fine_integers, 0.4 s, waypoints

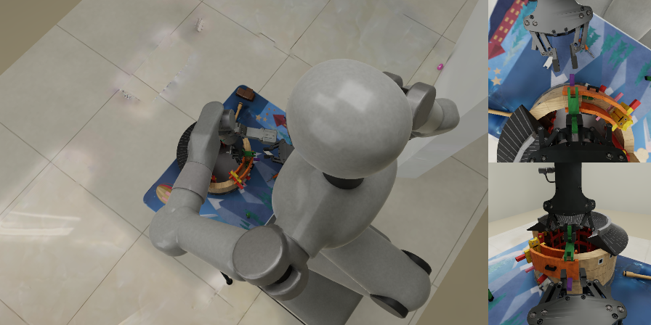R 232 -111 129, 76 65 -8, 65 -76 0, 19. L 300 -53 153, -22 -14 -97, -56 83 0, 6. Camera 14 285 1431, 19 -23 -95, -78 -63 0
23206,-11124,12850,-18925,-7049,-17439,1910,29974,-5319,15308,8535,-27587,1072,647

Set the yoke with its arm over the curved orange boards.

23224,-11123,12857,-18938,-7058,-17440,1911,29775,-5452,14591,8547,-27590,1095,0
